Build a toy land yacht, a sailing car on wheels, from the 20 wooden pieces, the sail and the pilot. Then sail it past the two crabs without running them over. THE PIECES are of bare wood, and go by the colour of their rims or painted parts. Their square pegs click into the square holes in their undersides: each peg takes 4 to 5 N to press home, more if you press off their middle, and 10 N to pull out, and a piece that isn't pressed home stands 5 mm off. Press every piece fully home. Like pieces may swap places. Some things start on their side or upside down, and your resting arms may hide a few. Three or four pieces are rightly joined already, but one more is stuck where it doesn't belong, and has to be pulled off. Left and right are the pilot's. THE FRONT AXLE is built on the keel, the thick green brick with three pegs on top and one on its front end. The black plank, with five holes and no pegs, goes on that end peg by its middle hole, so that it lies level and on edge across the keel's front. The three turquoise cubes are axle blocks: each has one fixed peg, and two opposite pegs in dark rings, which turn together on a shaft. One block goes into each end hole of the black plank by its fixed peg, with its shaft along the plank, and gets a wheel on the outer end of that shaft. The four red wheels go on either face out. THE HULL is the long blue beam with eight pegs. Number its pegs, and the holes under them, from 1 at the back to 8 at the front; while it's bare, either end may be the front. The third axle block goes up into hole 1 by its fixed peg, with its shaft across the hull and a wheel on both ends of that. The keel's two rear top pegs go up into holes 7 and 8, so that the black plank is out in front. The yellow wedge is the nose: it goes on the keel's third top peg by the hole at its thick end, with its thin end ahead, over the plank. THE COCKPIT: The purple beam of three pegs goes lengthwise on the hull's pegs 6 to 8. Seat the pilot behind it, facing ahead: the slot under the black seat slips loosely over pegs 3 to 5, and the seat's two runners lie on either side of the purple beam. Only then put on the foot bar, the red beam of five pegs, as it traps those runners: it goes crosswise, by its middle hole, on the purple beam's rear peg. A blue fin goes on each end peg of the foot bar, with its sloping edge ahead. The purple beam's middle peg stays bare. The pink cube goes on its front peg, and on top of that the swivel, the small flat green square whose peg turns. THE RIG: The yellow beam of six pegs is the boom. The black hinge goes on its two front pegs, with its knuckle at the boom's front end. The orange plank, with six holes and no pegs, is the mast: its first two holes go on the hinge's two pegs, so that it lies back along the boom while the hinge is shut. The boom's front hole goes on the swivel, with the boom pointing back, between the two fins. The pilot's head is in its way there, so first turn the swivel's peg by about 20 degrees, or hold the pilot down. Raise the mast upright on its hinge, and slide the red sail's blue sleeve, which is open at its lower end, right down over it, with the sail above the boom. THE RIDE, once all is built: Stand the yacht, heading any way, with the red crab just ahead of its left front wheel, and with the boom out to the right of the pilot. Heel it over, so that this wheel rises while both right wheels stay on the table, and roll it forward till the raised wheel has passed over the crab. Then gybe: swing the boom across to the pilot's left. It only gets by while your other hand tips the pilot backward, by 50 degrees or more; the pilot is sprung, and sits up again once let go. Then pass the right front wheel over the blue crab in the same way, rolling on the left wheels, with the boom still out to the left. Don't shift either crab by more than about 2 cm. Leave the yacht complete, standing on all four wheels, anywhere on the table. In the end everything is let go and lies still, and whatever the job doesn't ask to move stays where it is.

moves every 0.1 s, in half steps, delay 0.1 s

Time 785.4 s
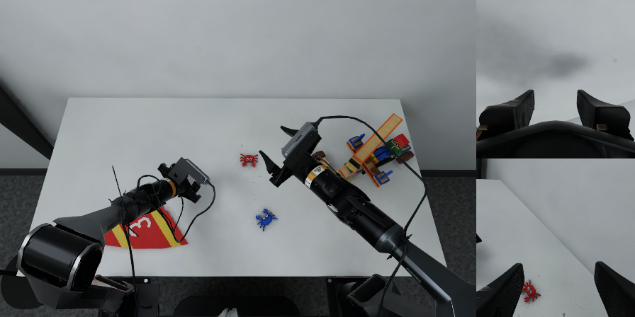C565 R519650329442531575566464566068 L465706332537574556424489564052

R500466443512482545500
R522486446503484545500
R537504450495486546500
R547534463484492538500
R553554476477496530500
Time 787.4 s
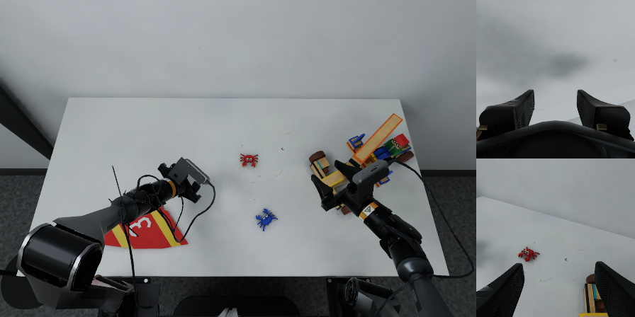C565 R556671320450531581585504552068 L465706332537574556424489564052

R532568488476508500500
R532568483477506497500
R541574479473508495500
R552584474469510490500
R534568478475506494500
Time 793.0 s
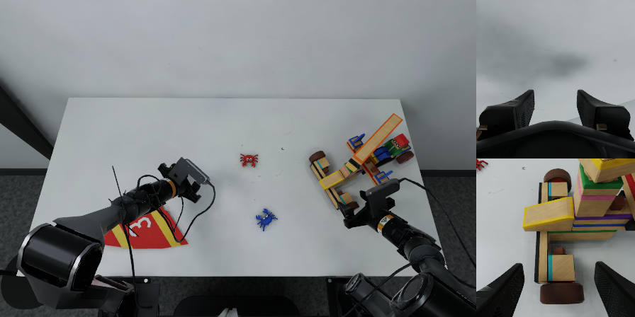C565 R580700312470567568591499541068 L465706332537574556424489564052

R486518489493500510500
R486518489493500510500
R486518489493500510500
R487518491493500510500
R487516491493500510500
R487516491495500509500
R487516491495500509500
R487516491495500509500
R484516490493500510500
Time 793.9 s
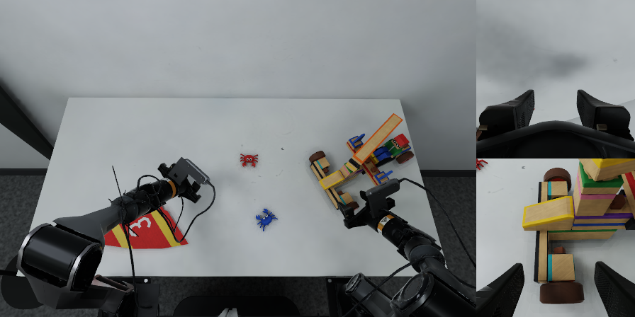C565 R580700312470567567591499541068 L465706332537574556424489564052

R484516490493502510500
R485516491493502510500
R487516491493500510500
R487516491493502510500
R487516491493502510500
R484516490495500509500
R487516491495500509500
R487516491493500510500
R485516491493500510500
R484516490493502510500
R485516491495500509500
R487516491493500510500
R487516491493502510500
R485516491493502510500
R484516490495500509500
R487516491495500509500
R484514490493500510500
R482512490493500510500
R478524499492498510500
R476532509491498509500
R479532507492498506500
R487532510494500505500
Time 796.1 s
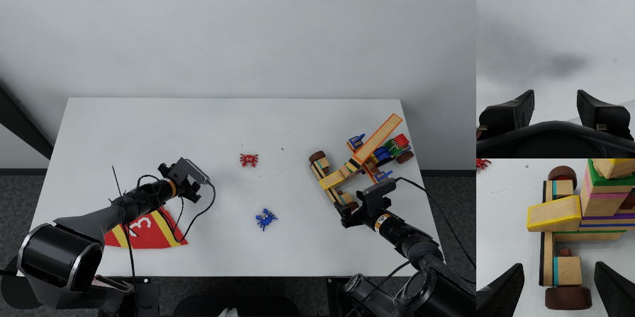C565 R578702312468568566591502542068 L465706332537574556424489564052

R487530510495500504500
R487530510495500504500
R489528509495502504500
R490526507495502504500
R490526507495502504500
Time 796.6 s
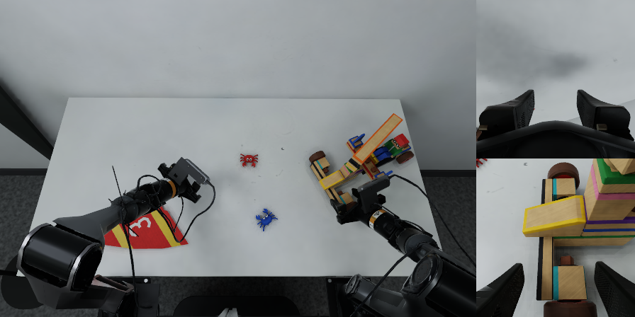C565 R576705315468568566591502542068 L465706332537574556424489564052

R491524504495500504500
R491524504495500502500
R493520499495500502500
R494518496495502502500
R493518494495502504500
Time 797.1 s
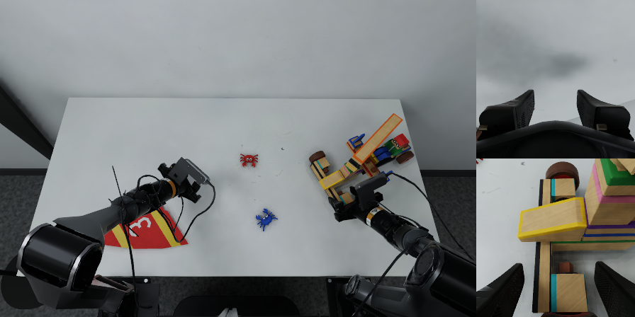C565 R576707317468568566591502542068 L465706332537574556424489564052

R492518493494500505500
R491518491494500505500
R491516491494500505500
R491516491494500505464
R491516491494500505464
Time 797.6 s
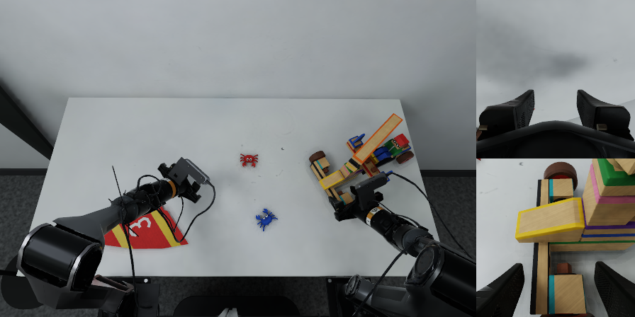C565 R576707318469568566591501541061 L465706332537574556424489564052

R491516491494500505479
R490516492494500505487
R491516491494500505487
R494514492494500505487
R494514492495500504490
R492514493495500504490
R492514493495500504490
R491514491494500505490
R493514490494500505490
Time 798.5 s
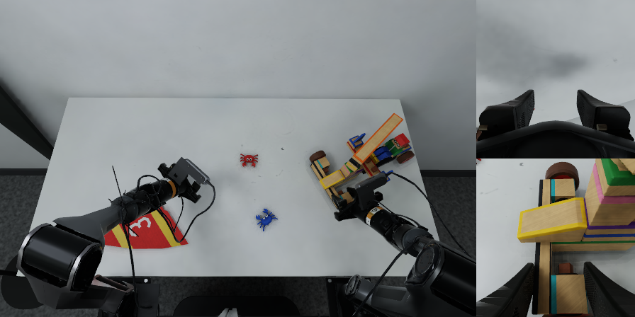C565 R576707318469568566591502541047 L465706332537574556424489564052

R493514490494500505490
R493514490495500504490
R491514491495500504490
R495504498
R497494503500500504490
R497486508501502506490
R495476509502502508490
R479478516502506508490
R463478521503510507490
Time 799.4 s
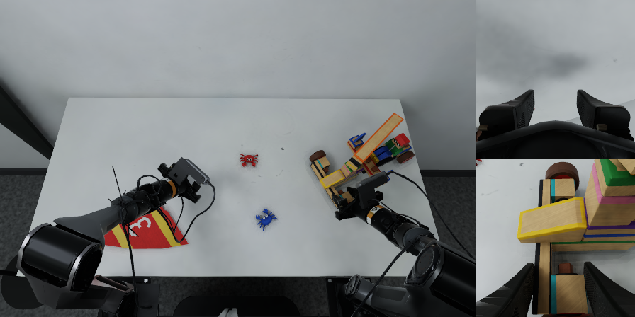C565 R576706318468569565591503541047 L465706332537574556424489564052

R455480527506514508490
R455480527508516507490
R459482525508514507490
R462482524509512505490
R465480525509512505490
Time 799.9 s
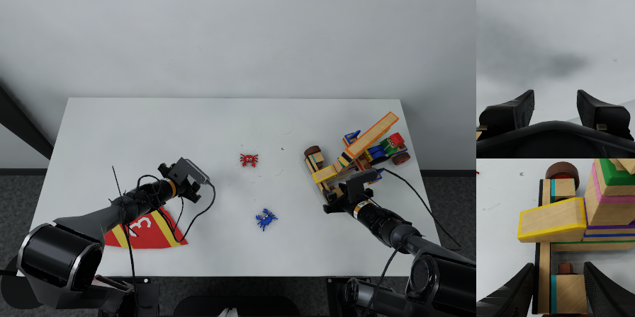C565 R569706322473569567594505533047 L465706332537574556424489564052

R467480524509510505490
R471480524510512507490
R475478527510510507490
R477478530511512506490
R478480530511512504490
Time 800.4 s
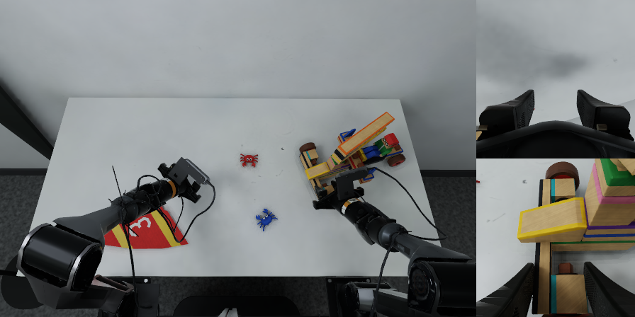C565 R563705324477569569596504528047 L465706332537574556424489564052

R479480531511512504490
R482480532509512505490
R483478534509512505490
R481478535511512504490
R480480533511512504490
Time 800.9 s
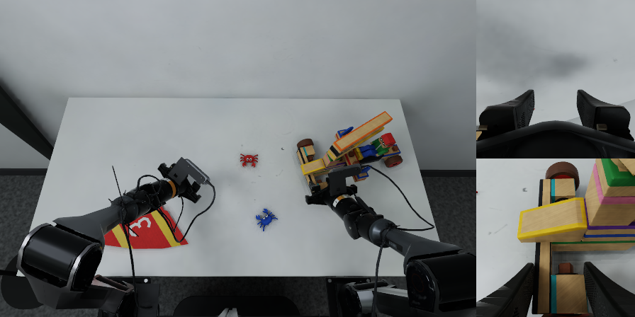C565 R560705327482569570598504522047 L465706332537574556424489564052

R480480533511512504490
R482478537511514504490
R483478539511514504490
R481478540511514504490
R482476541511516504490
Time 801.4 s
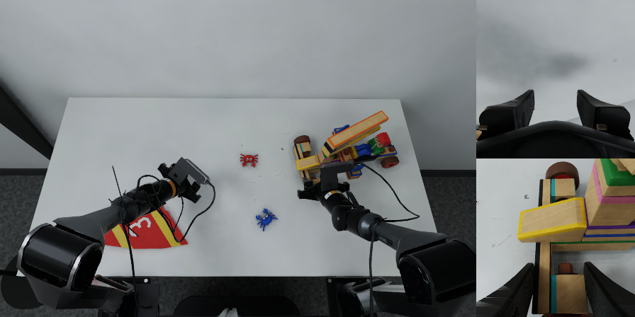C565 R555706330486569571599504516047 L465706332537574556424489564052

R480476542512516503490
R479476545512516501490
R480476547512518501490
R478476548512518501490
R477476550512520501490
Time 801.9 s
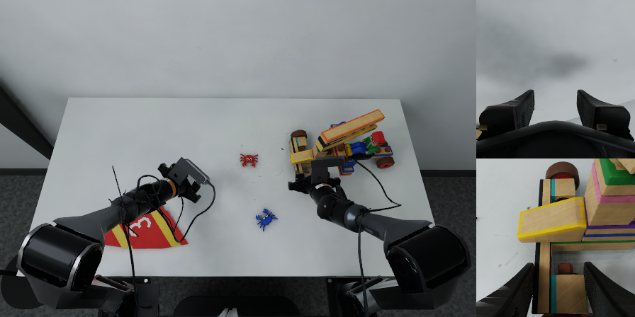C565 R550706336491569572600505508047 L465706332537574556424489564052

R478476552509520500490
R475476555509522500490
R476476557509524500490
R475478562509524500490
R480478557508522498490
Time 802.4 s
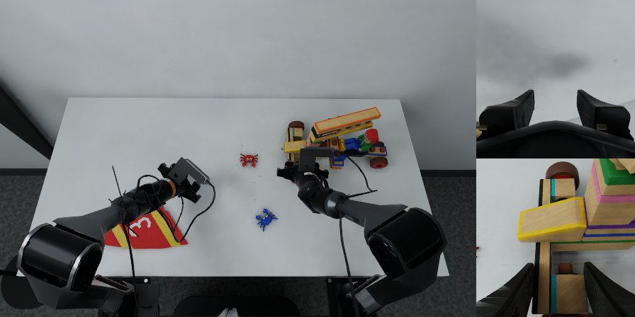C565 R544705344500568573600506494047 L465706332537574556424489564052

R485478549506520499490
R490484540505516496490
R493490534505514496490
R496492526505512496490
R501494517505508496490
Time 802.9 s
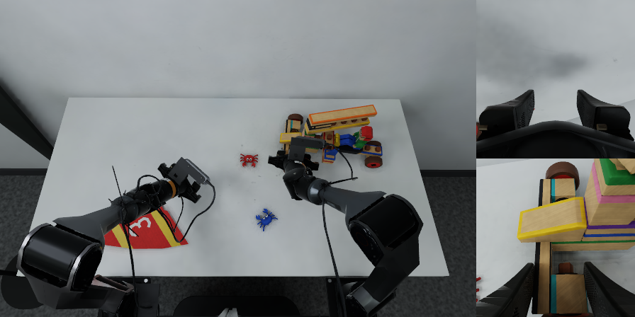C565 R540706352509569572599504484047 L465706332537574556424489564052

R502496510503504497490
R504502505502504495490
R503506501500502496490
R504510500500504496490
R504508500
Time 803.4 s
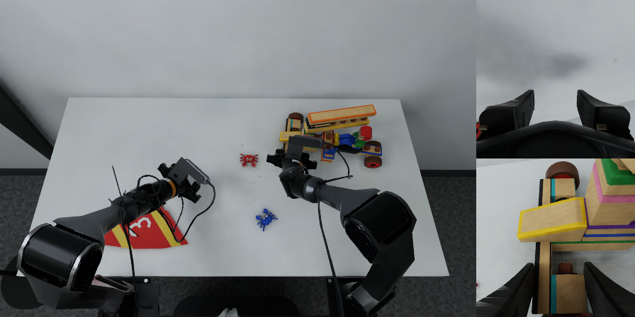C565 R540707353511568572598502482047 L465706332537574556424489564052

R504508500
R506508499498502496523
R506508499498502496523
R506506499498502496515
R506504499
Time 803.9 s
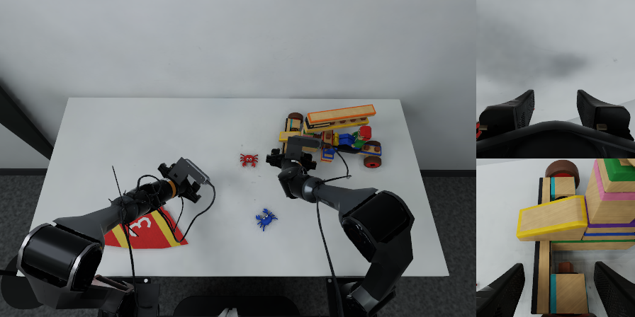C565 R540707353512568572598502482068 L465706332537574556424489564052

R506504499
R506504499
R506504499
R506504499
R504504500
R504502500
R506502499
R506504499
R506504499
R505502498
R505502498
R506504499
R506504499
R506502499
R506502499
R506502499
R506504499
R506504499
R506502499
R506502499
R505502498
R504502498
R504502500
R506502499
R506502499
R504502500
R504502498
R501474482504500498500
R499446465507500501500
R503408463520500506500
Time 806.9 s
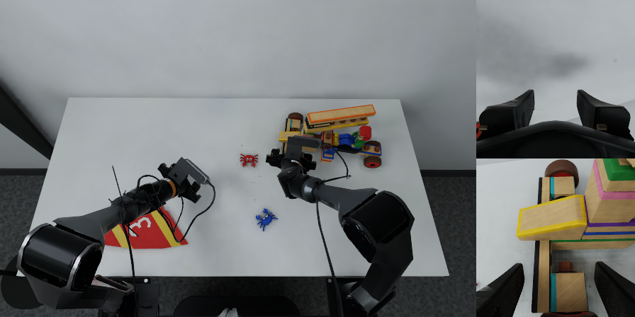C565 R540706352512568573598502482068 L465706332537574556424489564052

R508382470531500510500
R516374477538502516500
R520374482541502518500
R526382484541502523461
R528390485542502525461
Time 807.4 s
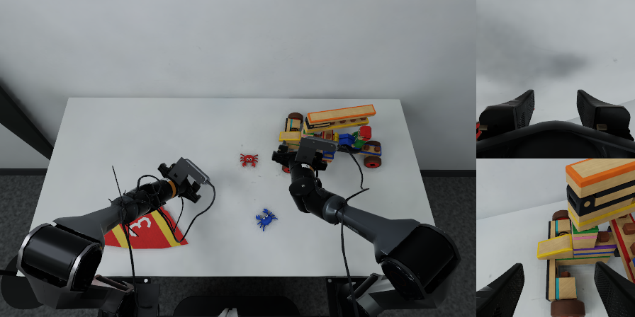C565 R541683347506551586597516484061 L465706332537574556424489564052

R531400486539504528476
R535408484537506529495
R541420488535508533500
R544428491533510533500
R547440496530512537500
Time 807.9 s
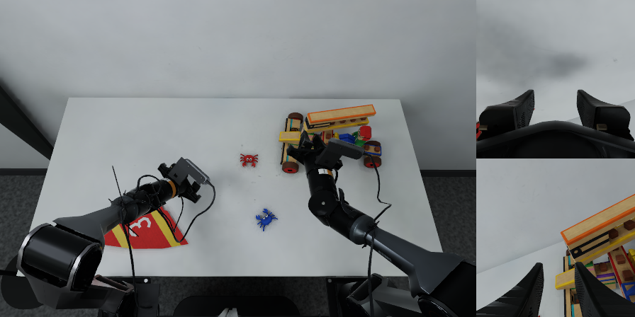C565 R547664344500529596591540488030 L465706332537574556424489564052

R548450500527512540500
R551462505525512541500
R552472509523514540500
R555484514519514542500
R557494518517514543500
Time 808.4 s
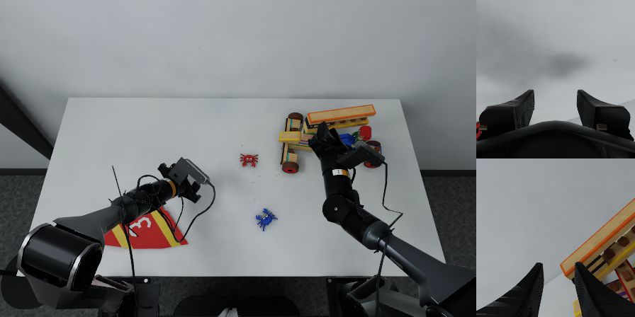C565 R557656345504513599574566489030 L465706332537574556424489564052

R559510524514514544500
R559524528511514543500
R560534530509512544500
R561540532511510543500
R555544530511508543500
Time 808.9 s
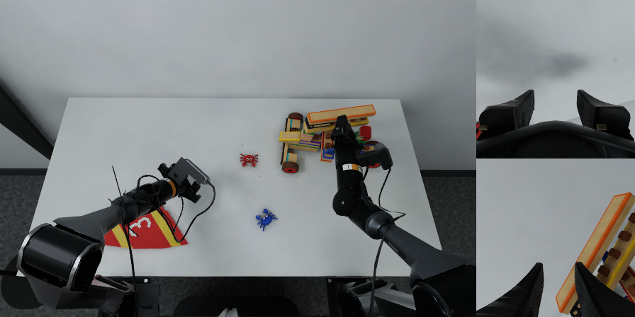C565 R570659351512507599548587488030 L465706332537574556424489564052

R547542525509504540500
R533532516508502532500
R525528511508498527500
R519528507507496525500
R516526506507494525500
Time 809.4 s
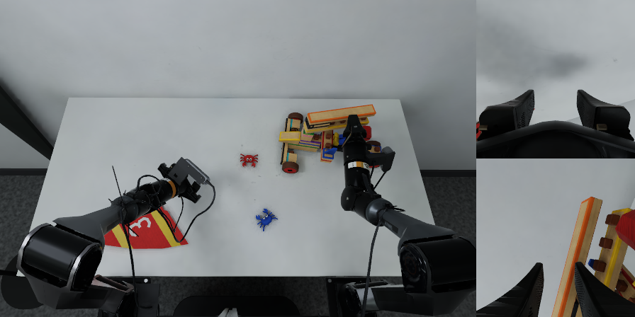C565 R578666355514505599524597492030 L465706332537574556424489564052

R511522504506496519500
R505520502506494519500
R502518499507492521500
R501520497508490523500
R497518497508488523500
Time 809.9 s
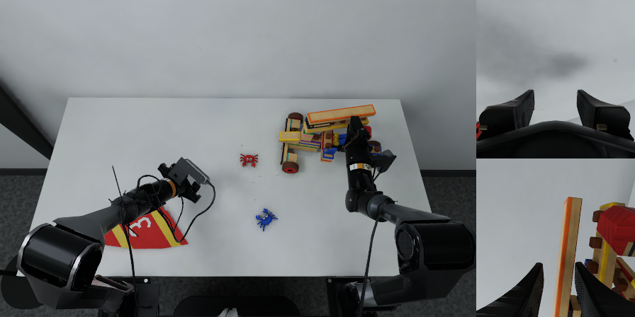C565 R581670357510502599509600497030 L465706332537574556424489564052

R493516494506486523500
R493510494505490515500
R495506494502494508500
R498504495
R502506495
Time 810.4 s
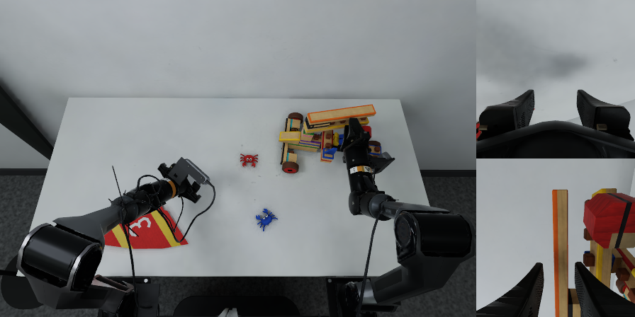C565 R580672357504500600498600500030 L465706332537574556424489564052

R502504495
R502504495
R502506495
R502504495
R500504496
R500506496
R500504496
R500504496
R500506496
R500504496
R500504496
R500506496
R500504496
R500504496
R500504496
R500506496
R500506496
R500504496
R500504496
R500504496
R500502496
R500502496
R500502496
R501500511503500501500
R500498524
R499498527
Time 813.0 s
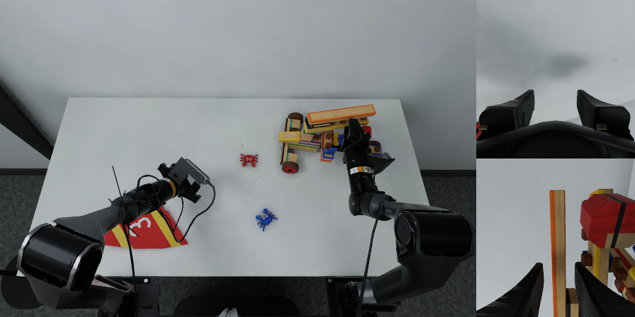C565 R580673357504500600497600500030 L465706332537574556424489564052

R499494527
R498496525
R500498524
R499502522
R499504522
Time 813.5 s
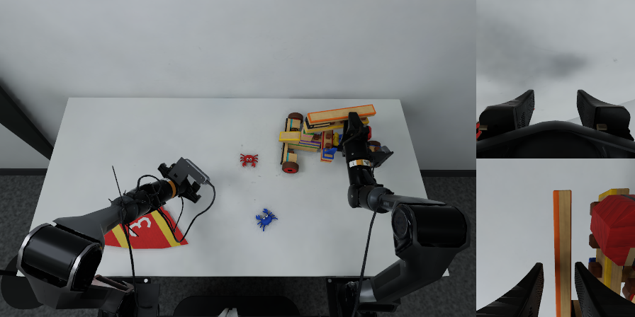C565 R580672362504498600497600502030 L465706332537574556424489564052

R498504521
R499502518
R499502516
R499504512
R499504507
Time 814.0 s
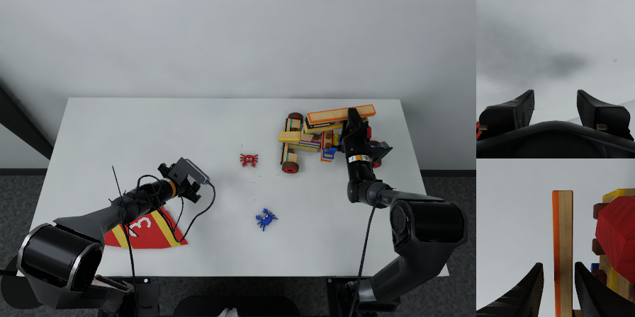C565 R581672365504498600497600502030 L465706332537574556424489564052

R500504504
R499502503
R499502503
R497502503
R497502503500500500476
R499502503500500500476
R500502504500500500490
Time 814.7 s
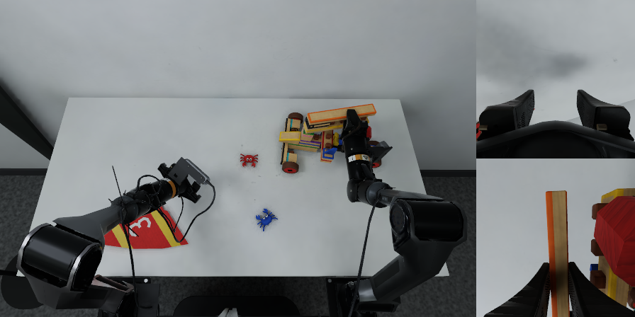C565 R581672365504498600497600502016 L465706332537574556424489564052

R500500504500500500491
R499500503500500500491
R499498503500500500491
R497500503
R497500503
R497498503
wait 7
R497488499502500486490
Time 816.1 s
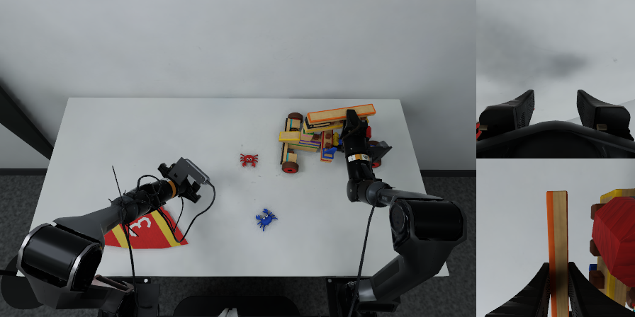C565 R580673365504499600497600501015 L465706332537574556424489564052

R492474497505500473490
R489464496507500462490
R488458497506502455490
R485458496508502455490
R484460494508502455490
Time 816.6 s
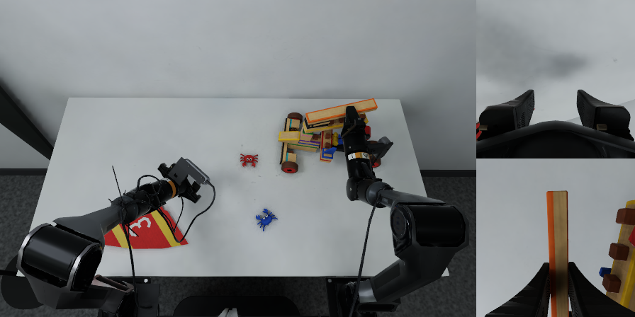C565 R578668365503495600514599504015 L465706332537574556424489564052

R484460494508502455490
R484462494507502453490
R481464493507502453490
R480464494507502453490
R477466493507502453490
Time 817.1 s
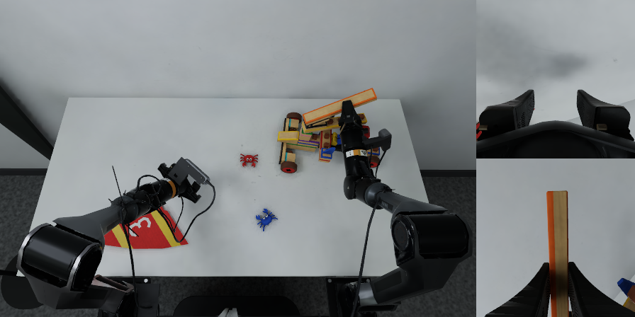C565 R574660365500489599542590510015 L465706332537574556424489564052

R477470493506504455490
R474472492506504455490
R474474492506504455490
R473474493507502453490
R473476493507502453490
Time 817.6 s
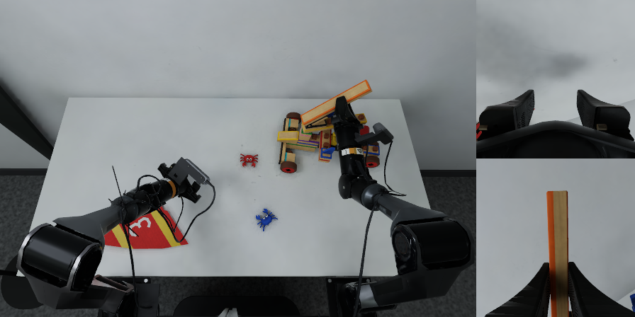C565 R567655363497485599565575513015 L465706332537574556424489564052

R470480492507502453490
R470482492505504454490
R468486493505504454490
R468488493505504454490
R468492493506502455490
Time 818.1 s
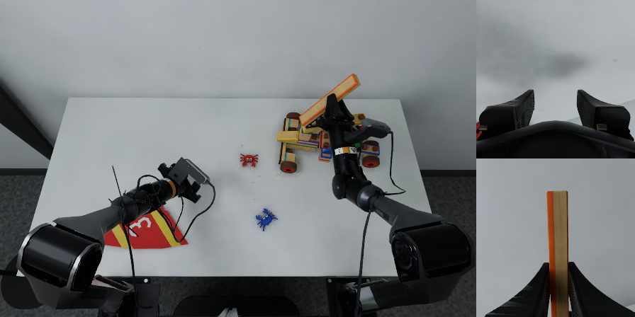C565 R560651362492481598584552517015 L465706332537574556424489564052

R467494491506502455490
R465496492508502455490
R465500492508504455490
R480502494505504467490
R482504495505504472490
